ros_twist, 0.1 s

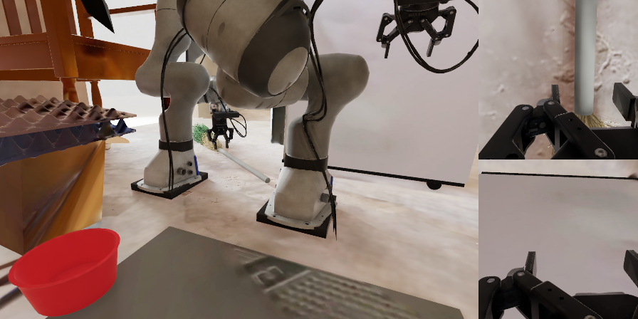R 140 -430 403, 47 1 -88, -2 100 0, 87. L 394 277 30, -9 -12 -99, -78 63 0, 58. Camera -666 -350 333, 86 43 -29, 44 -90 0

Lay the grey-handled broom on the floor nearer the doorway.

right_twist: {linear: {x: 0.000, y: 0.000, z: 0.000}, angular: {x: 0.00, y: 0.00, z: 0.00}}
right_gripper: {position: 0.087}
left_twist: {linear: {x: 0.002, y: -0.002, z: -0.024}, angular: {x: 0.00, y: 0.00, z: 0.00}}
left_gripper: {position: 0.058}
